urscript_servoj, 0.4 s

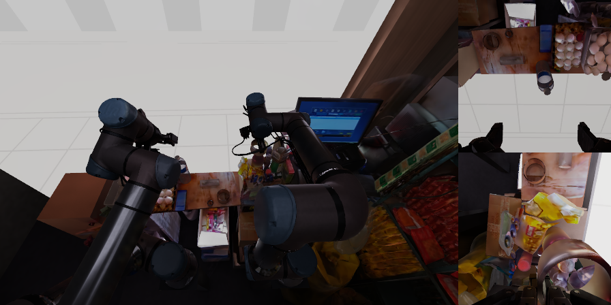R joints 92 -86 99 -100 -103 85, 494 -153 438, -5 -23 -97, 99 12 -8, 10. L joints 72 -125 112 -103 -82 -16, 380 293 614, 48 -2 -88, 0 100 -2, 87. Camera -118 37 1161, 64 -2 -77, -2 -100 1
servoj([1.6045, -1.5061, 1.7255, -1.7378, -1.7895, 1.4864]) # right
rq_move(226) # right
servoj([1.2521, -2.1894, 1.9505, -1.7998, -1.4317, -0.2855]) # left
rq_move(1) # left

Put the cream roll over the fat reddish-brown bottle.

servoj([1.5777, -1.4999, 1.7101, -1.7066, -1.7787, 1.5178]) # right
rq_move(255) # right
